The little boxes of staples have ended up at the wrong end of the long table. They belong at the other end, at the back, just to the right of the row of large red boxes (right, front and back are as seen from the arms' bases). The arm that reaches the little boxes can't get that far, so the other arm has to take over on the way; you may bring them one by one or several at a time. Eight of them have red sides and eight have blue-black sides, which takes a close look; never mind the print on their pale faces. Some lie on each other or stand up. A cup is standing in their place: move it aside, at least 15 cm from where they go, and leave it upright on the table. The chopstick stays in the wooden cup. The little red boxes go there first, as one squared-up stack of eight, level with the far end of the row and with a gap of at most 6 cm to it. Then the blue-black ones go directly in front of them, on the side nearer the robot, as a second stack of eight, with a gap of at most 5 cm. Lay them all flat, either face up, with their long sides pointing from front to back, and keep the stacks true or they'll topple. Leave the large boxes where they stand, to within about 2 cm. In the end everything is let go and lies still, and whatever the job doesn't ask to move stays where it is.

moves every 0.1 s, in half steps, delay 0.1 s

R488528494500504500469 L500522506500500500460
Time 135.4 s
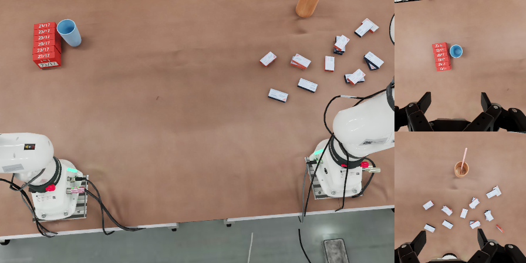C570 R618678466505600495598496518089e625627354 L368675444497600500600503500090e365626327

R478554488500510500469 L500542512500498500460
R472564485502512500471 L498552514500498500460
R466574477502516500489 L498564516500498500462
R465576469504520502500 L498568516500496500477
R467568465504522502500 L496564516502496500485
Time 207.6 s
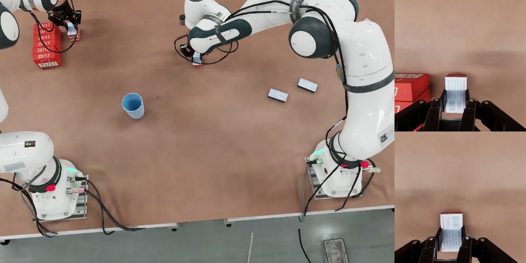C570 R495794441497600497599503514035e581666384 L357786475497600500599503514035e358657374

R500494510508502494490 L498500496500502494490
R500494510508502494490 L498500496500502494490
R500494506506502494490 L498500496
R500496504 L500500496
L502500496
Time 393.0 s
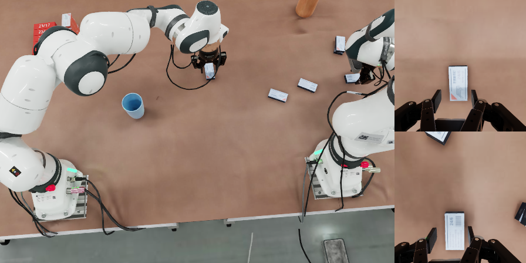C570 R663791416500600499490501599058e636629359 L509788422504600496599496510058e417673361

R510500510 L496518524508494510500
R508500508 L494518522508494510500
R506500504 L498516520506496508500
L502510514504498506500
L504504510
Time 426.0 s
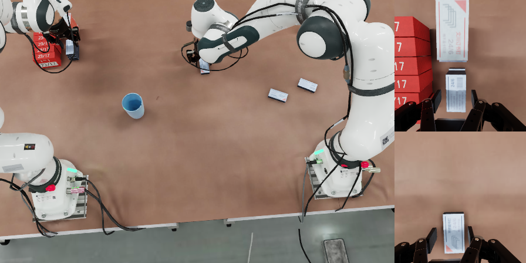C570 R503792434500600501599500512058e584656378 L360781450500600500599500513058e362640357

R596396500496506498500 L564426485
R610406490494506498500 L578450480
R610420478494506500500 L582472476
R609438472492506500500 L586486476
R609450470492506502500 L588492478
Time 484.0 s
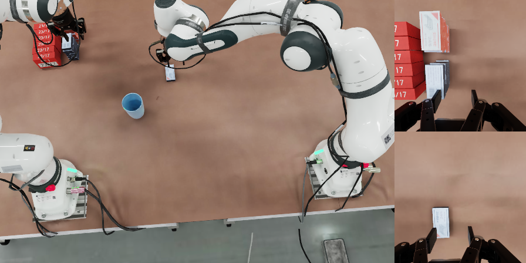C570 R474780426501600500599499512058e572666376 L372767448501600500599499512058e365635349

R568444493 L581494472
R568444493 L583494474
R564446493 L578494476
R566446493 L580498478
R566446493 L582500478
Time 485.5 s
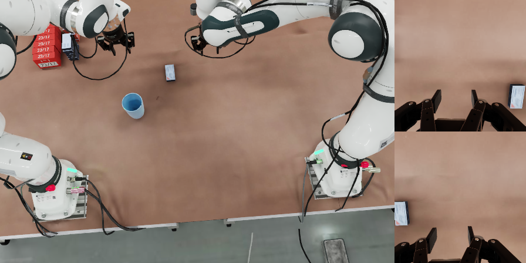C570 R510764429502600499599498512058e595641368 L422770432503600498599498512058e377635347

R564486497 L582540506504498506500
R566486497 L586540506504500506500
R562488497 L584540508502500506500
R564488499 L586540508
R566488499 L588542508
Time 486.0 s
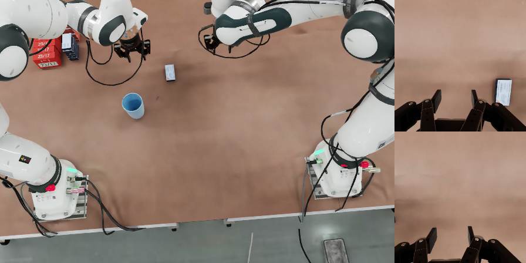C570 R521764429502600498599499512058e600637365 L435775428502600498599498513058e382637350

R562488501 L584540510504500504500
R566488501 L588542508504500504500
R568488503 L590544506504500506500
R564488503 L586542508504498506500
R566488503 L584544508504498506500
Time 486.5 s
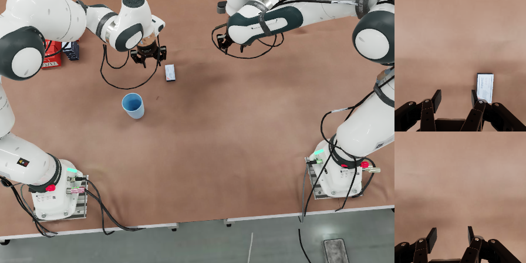C570 R534764430501600498599499512058e605633361 L452781424502600498599498513058e389643354

R562488503 L576544510504500506500
R556488503 L566542513504500506500
R544488501 L550534515504500506500
R538488501 L532528519504500506500
R534488501 L518524522506498506500
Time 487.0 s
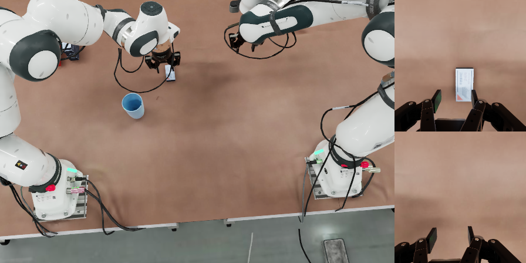C570 R544764431501600498599499512058e609631358 L464787421502600497599498512058e396648357

R530488501 L510520522506498506500
R528488503 L508518522506498506500
R524488504 L508518522506500506500
R522488504 L508518522506500506500
R522490504 L510518520506500504500
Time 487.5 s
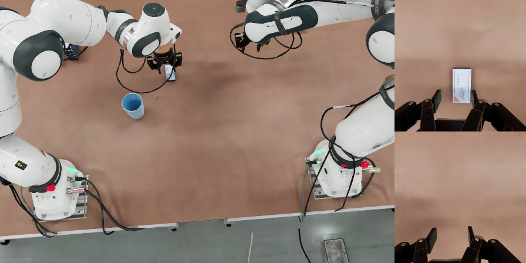C570 R549764431501600498599499512058e610630356 L465788422502600497599498513058e397649358

R522490504 L510520520506500504500
R516490502 L508518520506500506500
R510488502 L508516520506500506500
R504488502 L508514520506500506500
R502488502 L508514520506500506500
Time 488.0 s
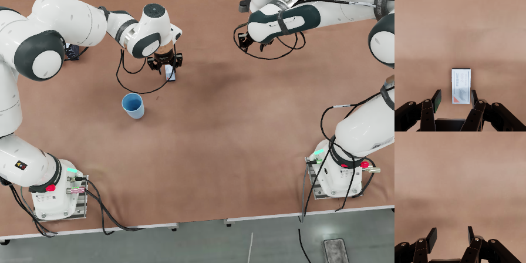C570 R552764431501600498599499512058e611629355 L465789421502600497599498513058e397650358

R502488502 L506514520506500506500
R502490502 L506514518
R502490502 L504510514
R502492500 L502506508
R500496498 L498500504
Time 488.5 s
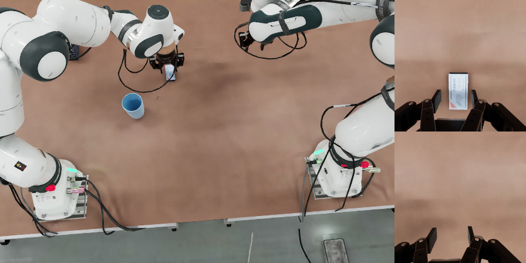C570 R553762432501600499599500512058e612629354 L467791424500600500599500513058e399651359

L496496500
L496496498
L496496496
L496496496
L496496496
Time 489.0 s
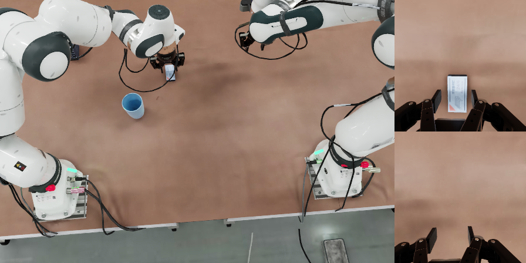C570 R553762431500600500599500513058e612629353 L467791424500600500599500513058e399652360

L496496496
L496496496
L496496496
L498494496
L498494498
L498496498
L498496496
L498500496
L498500496
L498502496
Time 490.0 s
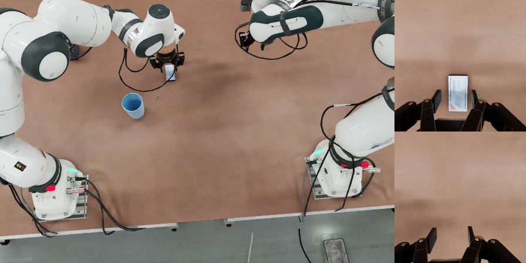C570 R553762431500600500599500513058e612629353 L467790425499600500599500513058e399652359

L498502496
L502512494
L506520492
L508526494
L510530498
L512526502
L512524504
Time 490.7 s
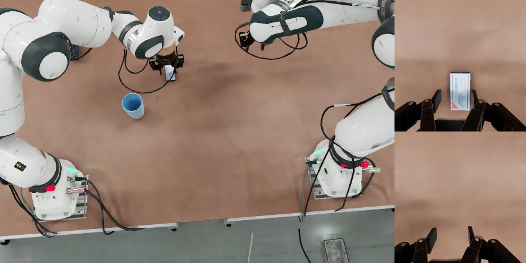C570 R553762431500600500599500513058e612629353 L466792423499600499599502512058e399652359

L512520506
L514516508
L514514508
L514514508
L512514506
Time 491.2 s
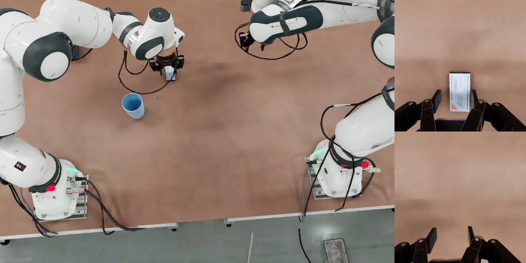C570 R553762431500600500599500513058e612629354 L466793423499600499599501512058e400652360

L508512506
L504506506
L502500508500500500460
L502496508500500500460
L502496508500500500460
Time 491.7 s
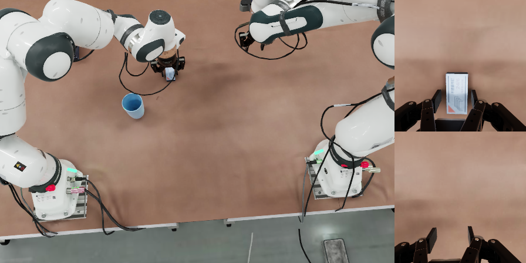C570 R553762431500600500599500513058e612629354 L467795423500600500599500513050e400654360

L500498504500500500460
L498500502498500500466
L498502500498500500466
L498500498498500500466
hold
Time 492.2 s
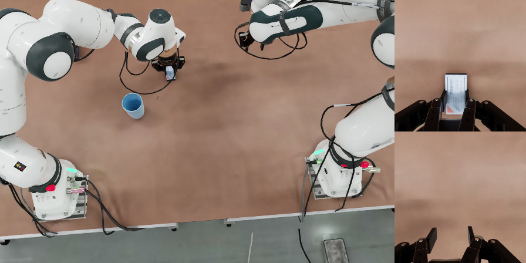C570 R552762431500600500599500513058e612629354 L467795424500600500599500513035e400654361

hold
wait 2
L494478500
L490456500
L458424509
L424398514
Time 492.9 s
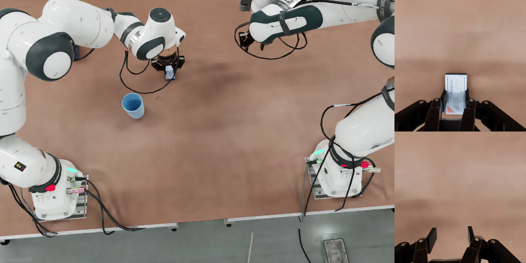C570 R552762431500600500599500513058e612629354 L467794424499600500599501513035e400654361

L394382516
L374378509
L378396496
L392414486
L416436478
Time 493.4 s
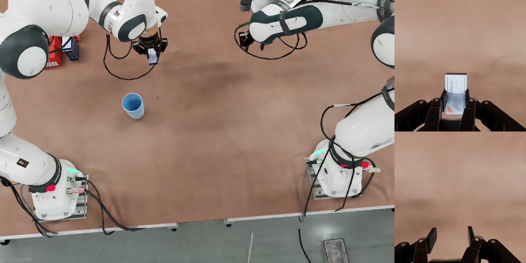C570 R552762431500600500599500513058e612629354 L449775433498600501599502514035e389643355

L422452478
L422460484
L424464486
L416468492
L410470494
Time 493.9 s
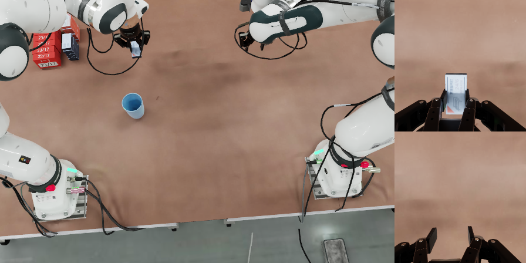C570 R552762431500600500599500513058e612629354 L435768435498600500599502513035e382637350

L414474494
L412478494
L410482494
L416484492
L414486494
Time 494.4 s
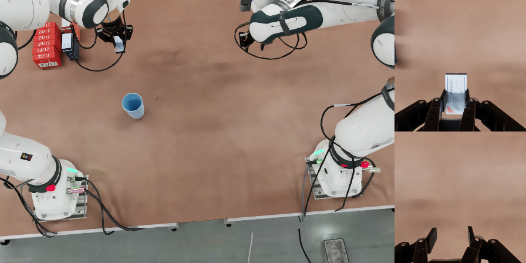C570 R553762431500600500599500513058e612629354 L417765439498600500599502513035e377635347

L412488496
L420488496
L416488496
L416488498
L422490496
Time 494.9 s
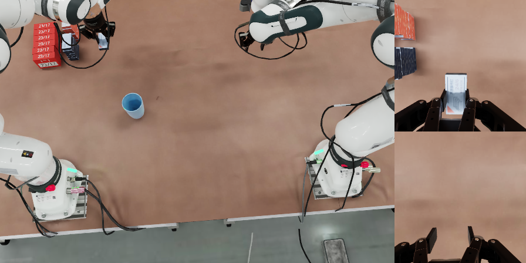C570 R553762431500600500599500513058e612629354 L402765442498600499599502513035e373634347

L420490498
L418490498
L424490498
L420488500
L420488502
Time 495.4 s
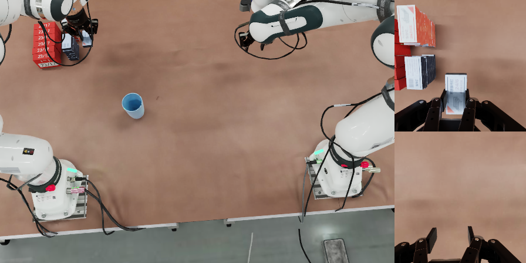C570 R553762431500600500599500513058e612629354 L384765446498600499599502513035e369634347

L426488504
L424488508502502494490
L430488511502502494490
L438488511502502494490
L454492511
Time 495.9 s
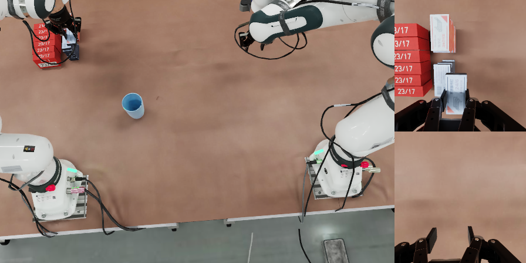C570 R553762431500600500599500513058e612629354 L367764448498600499599502513035e365634348

L466500509
L476508506
L484510506
L492516506
L498520506
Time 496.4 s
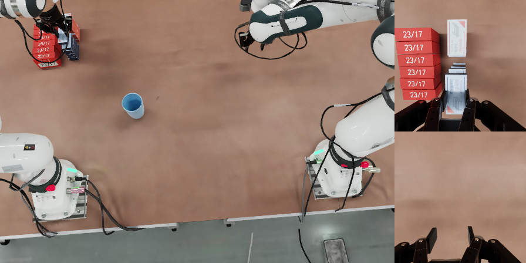C570 R553762431500600500599500513058e612629354 L360764449498600499599502513035e363634348

L502522506
L504522508504500494490
L502522510504500494490
L502520510504500496490
L502514508504500496490
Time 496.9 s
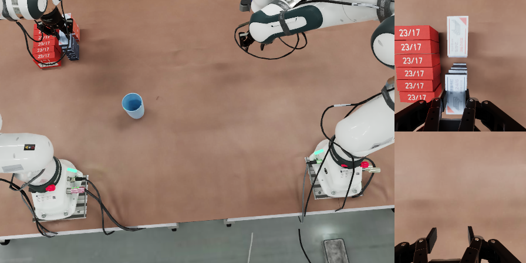C570 R553762431500600500599500513058e612629354 L359768449498600498599502513035e363636351

L502508508504500496490
L502504508504500496490
L502500508504500496490
L502500508504500496490
L502500508504500496490
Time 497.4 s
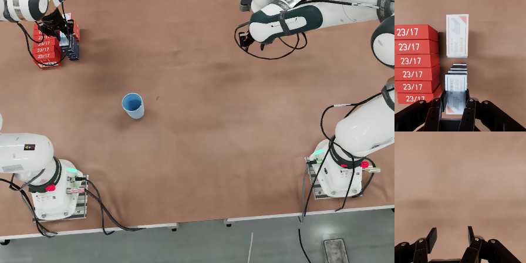C570 R553762431500600500599500513058e612629354 L359769449498600498599502513035e363636351

L502500506
hold
hold
hold
hold
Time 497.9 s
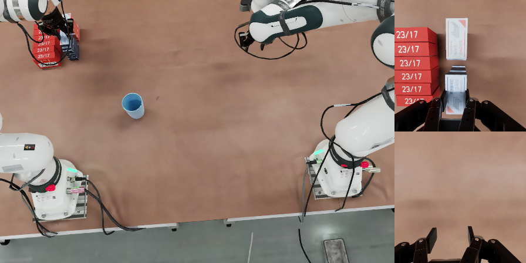C570 R553762431500600500599500513058e612629354 L360769450500600500599500513035e363636352

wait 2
L500506494
L502510492
L502510492
L502508492
L502504492
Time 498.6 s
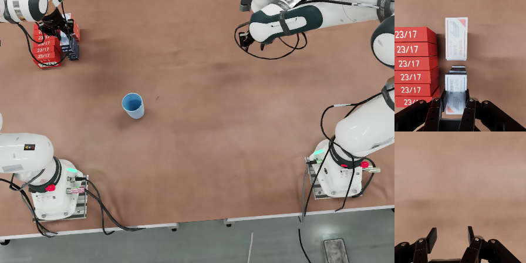C570 R553762431500600500599500513058e612629354 L360770450500600500599500513035e363637352

L502502492
L502500492
L502498494
L502496494
L502496496
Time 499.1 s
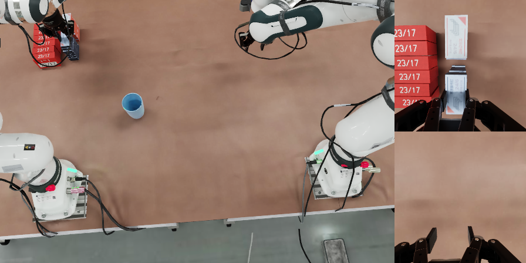C570 R553762431500600500599500513058e612629354 L360771450500600499599500513035e363637352

L502496496
L502494496500500500524
L502494496500500500524
L502494496500500500524
L502496498500500500518
L502498498500500500505
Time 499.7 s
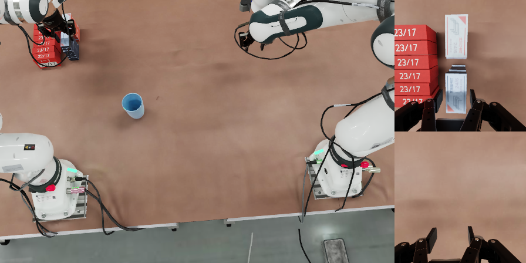C570 R552762431500600500599500513058e612629354 L360771449500600500599500513056e363636352

hold
hold
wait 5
L500464498
L500428494
L502390476
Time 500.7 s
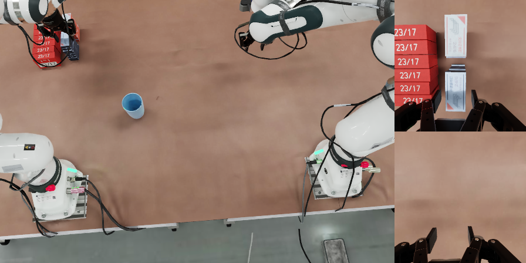C570 R553762431500600500599500513058e612629354 L360770449500600500599500513058e363636351

L503362458
L505364450
L505380444
L503426454
L501466468
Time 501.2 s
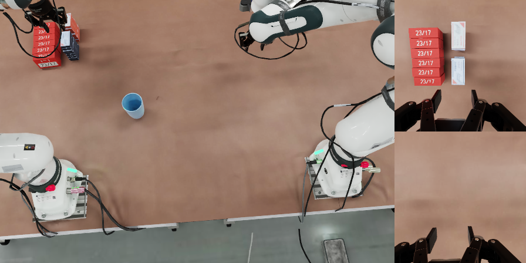C570 R553762431500600500599500513058e612629354 L361747443500600500599500513058e363629336

L500494482
L500508492
L500508498
L500504502
L500502504
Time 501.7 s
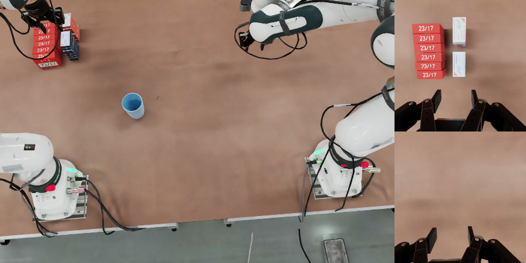C570 R553762431500600500599500513058e612629354 L361744440500600500599500513058e363627331

L500502504
L500502504
L500502504
L500502506
L500500506
L500498506
L500498506
L500498506
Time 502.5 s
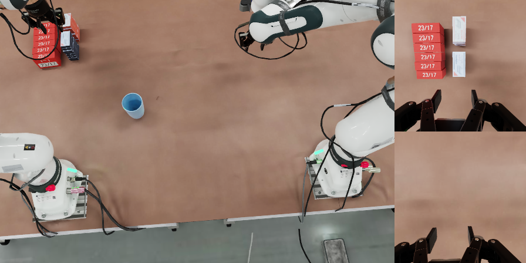C570 R553762431500600500599500513058e612629354 L361745440500600500599500513058e363627331

hold
hold
hold
hold
hold
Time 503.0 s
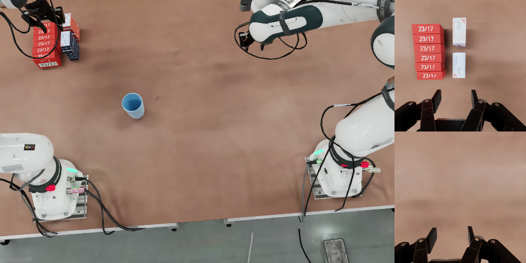C570 R553762431500600500599500513058e612629354 L361744441500600500599500513058e363627332

hold
hold
hold
hold
hold
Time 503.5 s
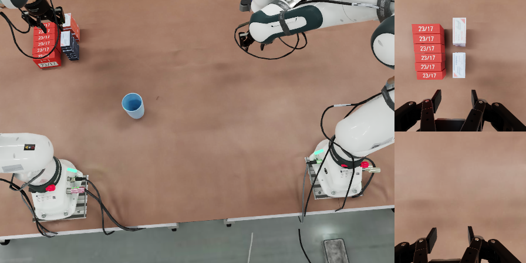C570 R553762431500600500599500513058e612629354 L361744441500600500599500513058e363627332

hold
hold
hold
hold
hold
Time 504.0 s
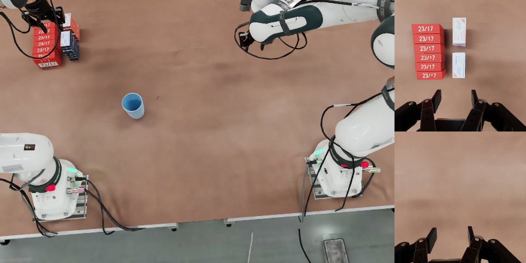C570 R553762431500600500599500513058e612629354 L361744441500600500599500513058e363627332

done
